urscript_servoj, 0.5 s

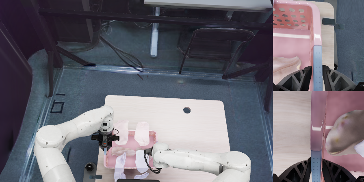R joints -31 -44 -13 -116 -61 -6 69, 337 -113 113, 35 -3 -94, -3 100 -5, 13. L joints 13 -55 23 -79 5 -43 -72, 326 176 113, -40 6 -91, -3 100 9, 14. Camera -8 16 1398, 48 0 -88, 4 -100 2
servoj([-0.5341, -0.7764, -0.2202, -2.0196, -1.0612, -0.0969, 1.1961]) # right
rq_move(212) # right
servoj([0.2347, -0.9601, 0.3968, -1.3765, 0.0821, -0.7494, -1.2573]) # left
rq_move(210) # left

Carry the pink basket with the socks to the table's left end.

servoj([-0.5647, -0.8083, -0.2265, -1.9798, -1.0721, -0.0676, 1.1963]) # right
rq_move(255) # right
servoj([0.2325, -0.9978, 0.4521, -1.3202, 0.1131, -0.7822, -1.1909]) # left
rq_move(255) # left
